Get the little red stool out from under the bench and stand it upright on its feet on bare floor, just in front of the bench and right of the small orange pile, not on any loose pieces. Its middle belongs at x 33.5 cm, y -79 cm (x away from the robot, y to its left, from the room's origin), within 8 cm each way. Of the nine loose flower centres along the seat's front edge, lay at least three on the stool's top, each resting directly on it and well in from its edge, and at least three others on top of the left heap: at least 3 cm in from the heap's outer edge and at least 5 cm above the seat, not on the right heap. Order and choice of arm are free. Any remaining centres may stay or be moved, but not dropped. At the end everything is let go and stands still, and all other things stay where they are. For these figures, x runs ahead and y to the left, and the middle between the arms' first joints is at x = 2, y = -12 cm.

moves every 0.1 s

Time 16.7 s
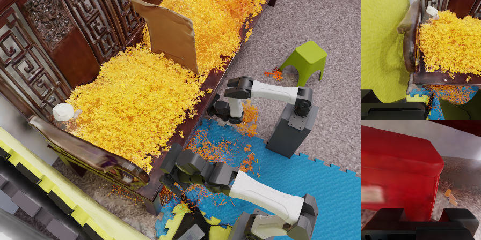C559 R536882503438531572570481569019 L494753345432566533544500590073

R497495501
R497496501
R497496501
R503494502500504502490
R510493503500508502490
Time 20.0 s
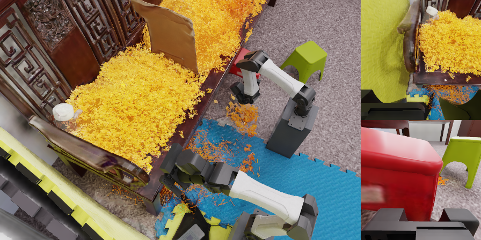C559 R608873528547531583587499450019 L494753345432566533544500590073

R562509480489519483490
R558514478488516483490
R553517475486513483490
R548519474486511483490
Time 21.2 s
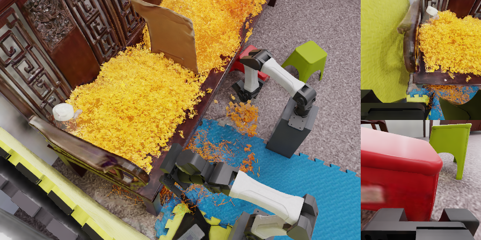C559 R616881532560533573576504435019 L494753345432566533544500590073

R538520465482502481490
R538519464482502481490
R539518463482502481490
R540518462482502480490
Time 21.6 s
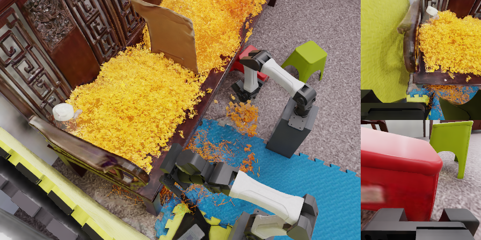C559 R616882533560533573576505435019 L494753345432566533544500590073

R541517461481502480490
R540516462481502480490
R540515462482502480490
R540515463482502481490
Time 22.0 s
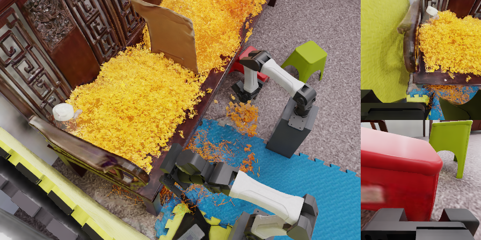C559 R617883531561533572576503435019 L494753345432566533544500590073

R538513465483502481490
R532508470485501483490
R524504476487501486490
R517502481488500489490
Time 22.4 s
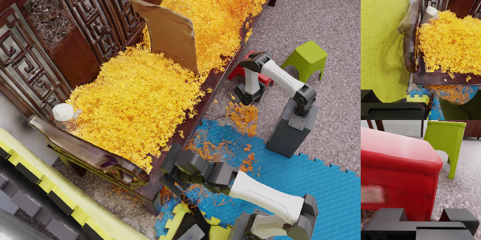C559 R623886527565532569575492434019 L494753345432566533544500590073

R514502485490500491490
R511502488492500493490
R508501491494500495490
R505501493495500496490
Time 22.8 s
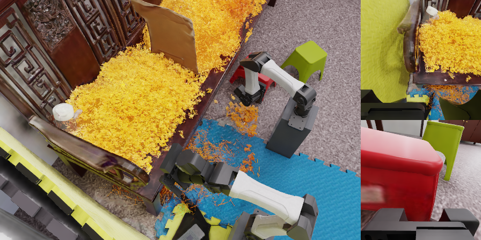C559 R625886524567532567574484434019 L494753345432566533544500590073

R503501496497500498490
R501501498
hold
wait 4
R499501500499500500540
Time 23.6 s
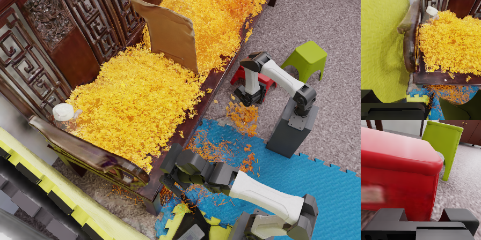C559 R626886523567532567573482434021 L494753345432566533544500590073

R499501500500500501540
R498501501500500501540
R498501500498499500522
R498501500
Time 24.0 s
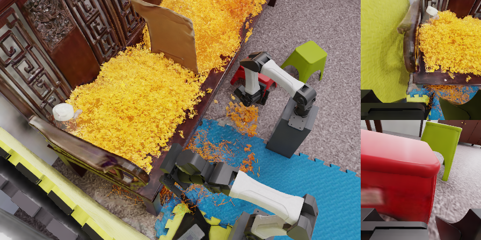C559 R626886523568532567573483434065 L494753345432566533544500590073

R499502500
R499502500
R498501500
R494497495
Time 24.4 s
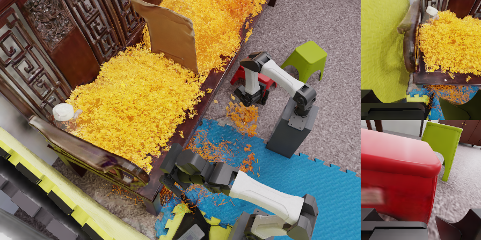C559 R626886523568532566573482434065 L494753345432566533544500590073

R490494491
R483487483
R475480478
R470473475499497503500
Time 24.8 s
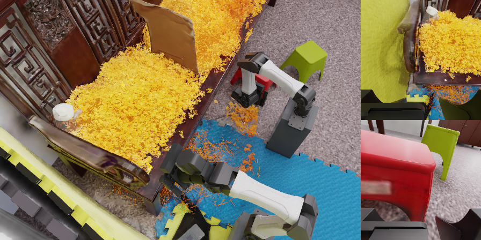C559 R622882519567532567574481436065 L494753345432566533544500590073

R470469473498495504500
R471463472494490505500
R471460470491485506500
R468460471489481507500
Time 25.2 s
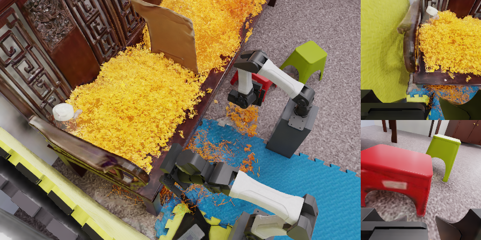C559 R613869510557538573582481446065 L494753345432566533544500590073

R461463476488479508500
R454465480488478509500
R450465482488477510500
R452465480487476509500
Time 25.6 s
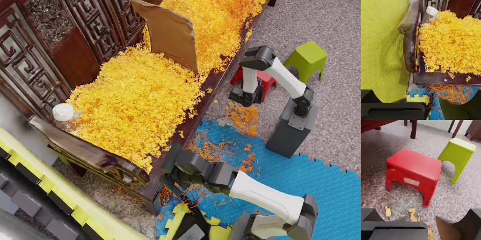C559 R602856504537549579593482468065 L494753345432566533544500590073

R457466478486475507500
R461468477485474504500
R462469476485474502500
R463469476485473501500
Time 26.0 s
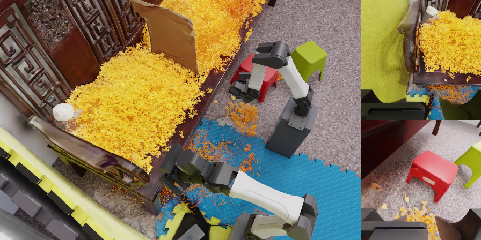C559 R590843498514560579599487493065 L494753345432566533544500590073

R466469475485473500500
R472470473485472497500
R476472472485472495500
R478475471485471493500
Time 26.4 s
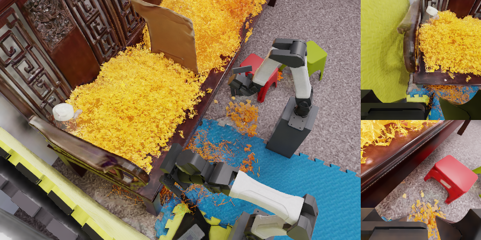C559 R578831494492568573598491519065 L494753345432566533544500590073

R479476471485471492500
R476475472485471492500
R473472473486471493500
R473471473486471493500
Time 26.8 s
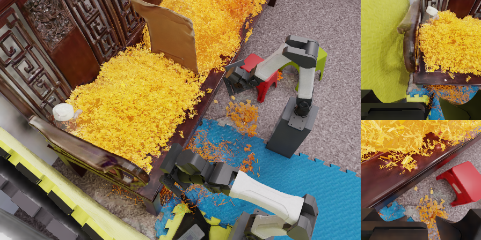C559 R569822488477577560589492544065 L494753345432566533544500590073

R476472473486470492500
R478474472487470490500
R479474472487470490500
R480474472488470489500
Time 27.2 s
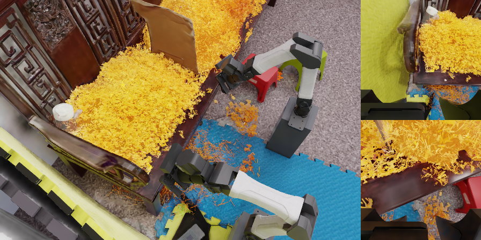C559 R558812484467583545574494567065 L494753345432566533544500590073

R481473473488470489500
R482474473489470489500
R483477472489471488500
R487484472489472486494
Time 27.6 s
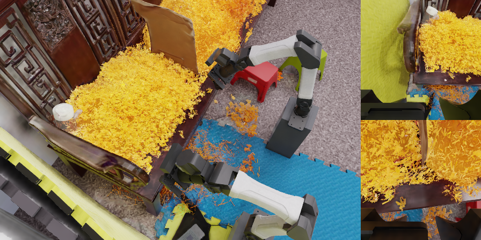C559 R548799480460587529554497584064 L494753345432566533544500590073

R491489473490473484494
R496493476491476485493
R500495478492480486500
R504499481493484488500
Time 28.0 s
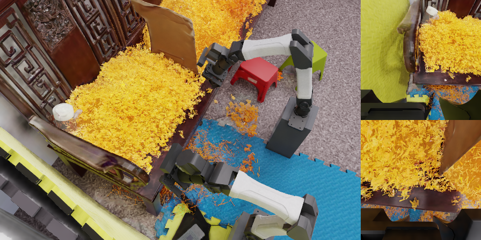C559 R542794476463591516535498594054 L494753345432566533544500590073

R505502483495488490500
R507505486496492492500
R506507488497494494500
R504507491497496495500
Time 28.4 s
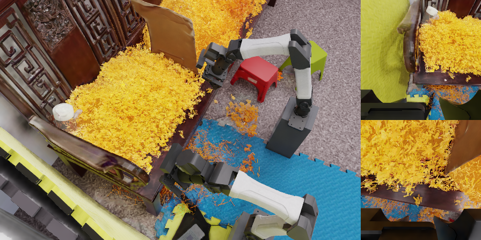C559 R543793474466593512529498596056 L494753345432566533544500590073

R502506492498497496500
R501506493498498497500
R501505493498498497500
R500504494498498498500
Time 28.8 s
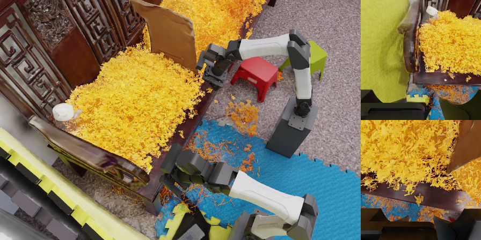C559 R543794473468594510527499596056 L494753345432566533544500590073

R500502496
R500501498
hold
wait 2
R495503501
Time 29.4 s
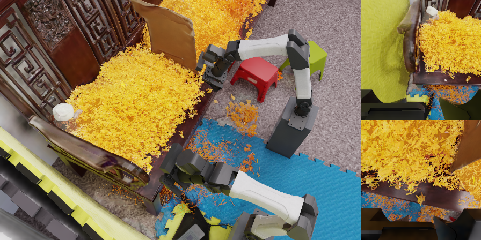C559 R544794472469595509526500597056 L494753345432566533544500590073

R490506503
R483512504
R480517505
R483519504
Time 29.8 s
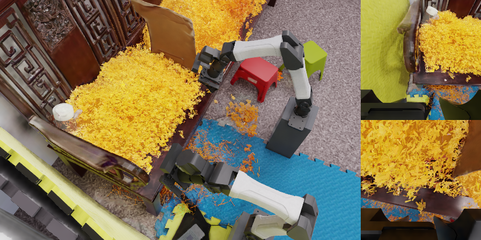C559 R539799473470595508526500597056 L494753345432566533544500590073

R487518503
R490515503
R490513503501500503500
R492512502501500503495
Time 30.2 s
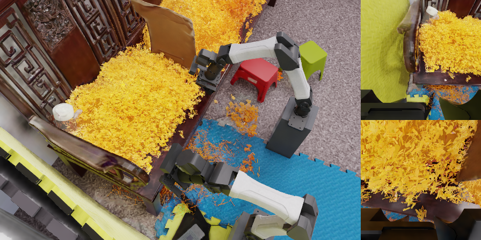C559 R537803474470595508526500597053 L494753345432566533544500590073

R495512502501501502495
R498512501501501501493
R500512500500500500493
R502512500500501500493
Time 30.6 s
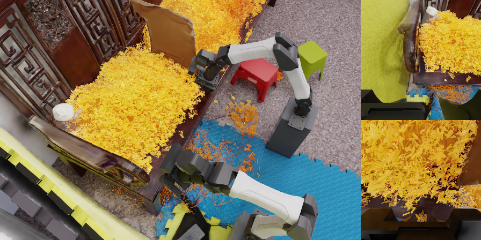C559 R535804474468594509526500597040 L494753345432566533544500590073

R503511500500501499493
R504509500500501499493
R504508500500501499493
R503508500500501499493
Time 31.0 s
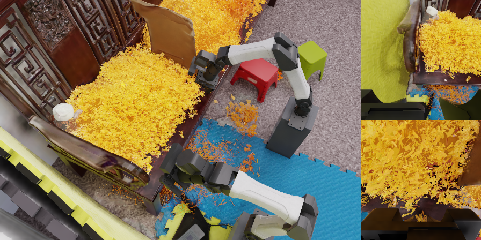C559 R535805474468594509526500597025 L494753345432566533544500590073

R503507500500501499493
R503506500500500499493
R502503500500500500493
R502502500500500500493
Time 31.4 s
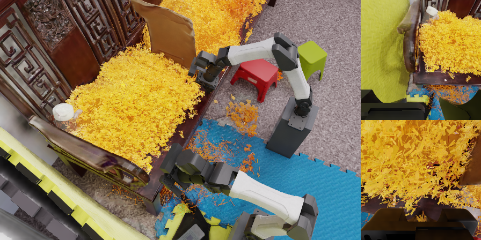C559 R536806474468595508526500597020 L494753345432566533544500590073

R502502500501500500495
R502502500501500500495
R502495501500500499507
R502489500
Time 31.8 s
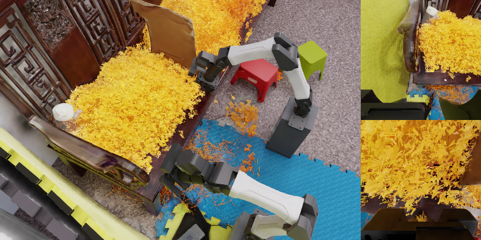C559 R536806474468594508526500597020 L494753345432566533544500590073

R502476500
R502463500
R499464501
R498471501
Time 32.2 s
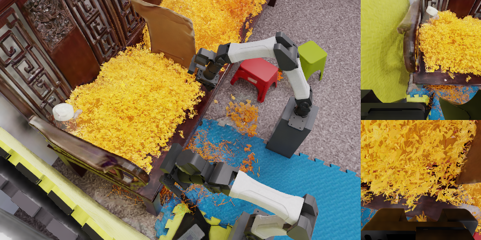C559 R536801474470595508526500597020 L494753345432566533544500590073

R501479500
R503483500
R500483501
R499482501501500503500
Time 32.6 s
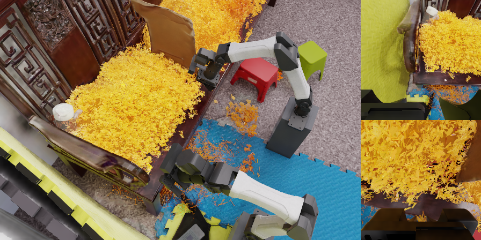C559 R537801474472596507526500597020 L494753345432566533544500590073

R497482502501500503500
R496483502502500504500
R496488502501500504500
R498495501
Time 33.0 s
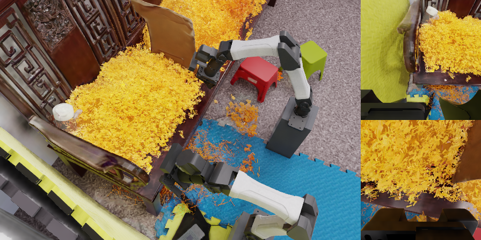C559 R536796474469595508526500597020 L494753345432566533544500590073

hold
R500505500
R500505501
R500505501
R500505500
R500505500
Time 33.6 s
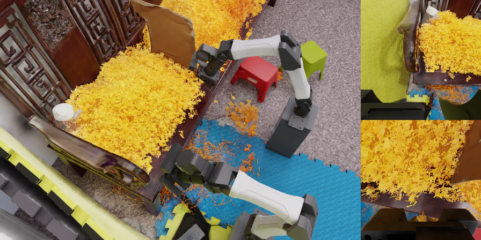C559 R536795474468594508526500597020 L494753345432566533544500590073

R501505500
R502505500
R502505499
R503505499
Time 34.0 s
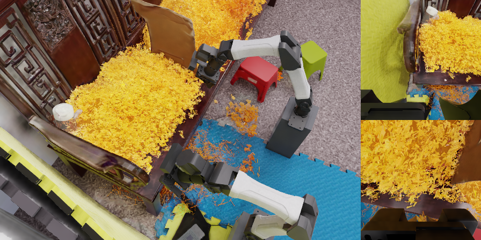C559 R535795474467594509526500597020 L494753345432566533544500590073

R502504499
R502504500
R501502500
R501502500
R501502500
R513501504501503500500
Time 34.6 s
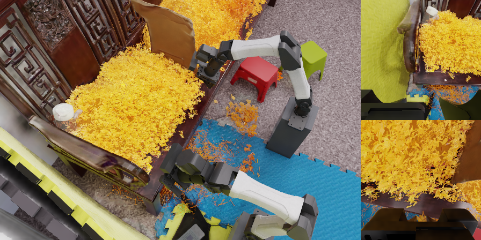C559 R536796474468594508526500597020 L494753345432566533544500590073

R524500508502507502500
R536496512502510504500
R537482519504513509500
R530473525506514515500
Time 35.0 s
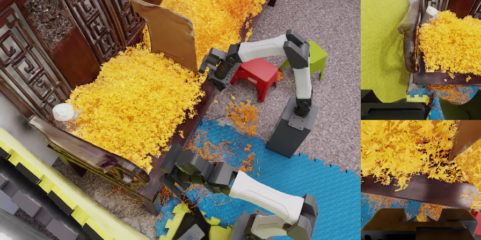C559 R551801475473596510533500594020 L494753345432566533544500590073

R513473521507510515500
R513479520506510513500
R517485521506511512500
R525489522505512511500
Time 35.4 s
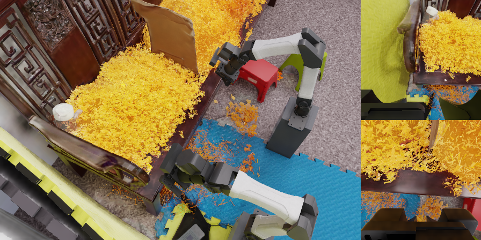C559 R559798480466592516542500591020 L494753345432566533544500590073

R530489527506513510500
R525488530506513512500
R514488524506510510500
R514491526506510509500
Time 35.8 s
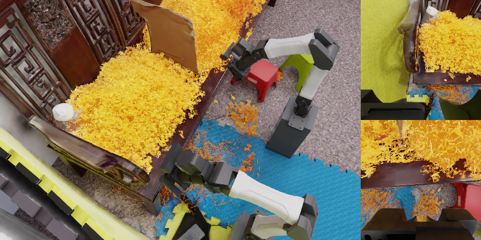C559 R570799487464590524553499585020 L494753345432566533544500590073

R515494529506510508500
R520499534507512508500
R522501539507513507500
R518502539508511507500
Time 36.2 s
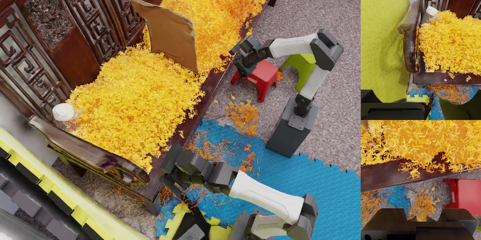C559 R578803496465588531564499576020 L494753345432566533544500590073

R515501541508510507500
R515503542508510507500
R515505543508510506500
R517509542507510505500
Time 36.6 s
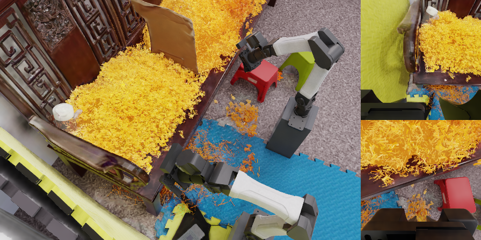C559 R585806508466585540574498567020 L494753345432566533544500590073

R518511540507509505500
R511505530506506504500
R510504530506506504500
R510504534506507505500
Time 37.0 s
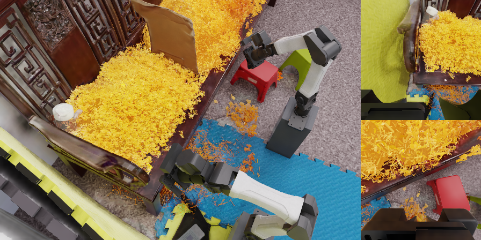C559 R591811516469583546580497560020 L494753345432566533544500590073

R509504530506506505500
R514506533506507504500
R514506534506507504500
R511504531506506504500
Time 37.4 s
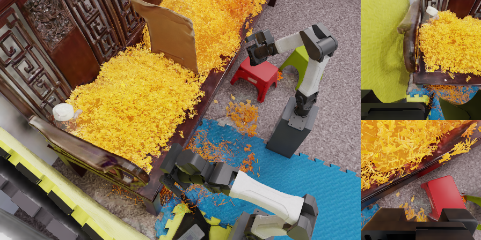C559 R597815525472582551586497552020 L494753345432566533544500590073

R514505534506508504500
R513503539507508505500
R513503539507508505500
R515502543508509505500
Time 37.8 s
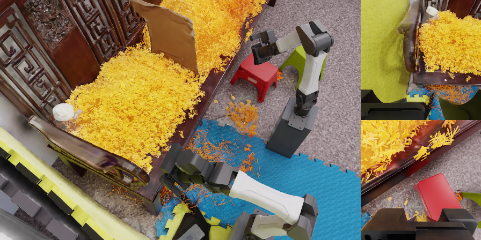C559 R604821532477581554590498543020 L494753345432566533544500590073

R513499547509509505500
R512498550510510505500
R512503551510510505500
R511508549509510505500
